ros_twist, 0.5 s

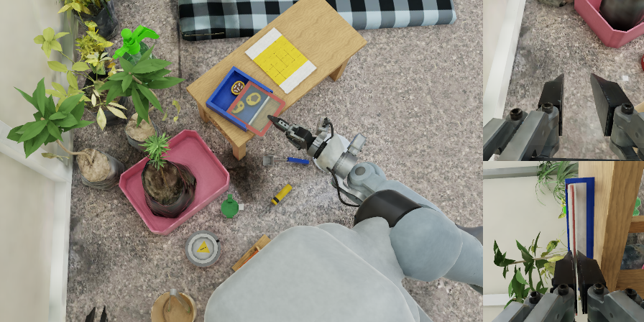R 365 -314 263, 97 25 0, 0 0 -100, 4. L 271 314 250, 58 -41 -71, -58 -82 0, 23. Camera 96 18 1436, 19 -16 -97, -65 -76 0

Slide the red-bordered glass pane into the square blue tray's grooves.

right_twist: {linear: {x: 0.026, y: 0.006, z: -0.001}, angular: {x: 0.00, y: 0.00, z: 0.00}}
right_gripper: {position: 0.000}
left_twist: {linear: {x: 0.000, y: 0.000, z: 0.000}, angular: {x: 0.00, y: 0.00, z: 0.00}}
left_gripper: {position: 0.024}
